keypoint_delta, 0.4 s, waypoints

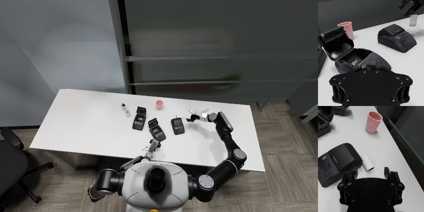R 276 1241 753, -60 64 49, 40 -29 87, 59. L 27 1283 567, 37 27 89, 90 14 -42, 0. Camera 1349, 2 83 56, 100 -3 0

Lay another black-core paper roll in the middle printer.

R507504502496498498502496505 L500500500500500500500500500
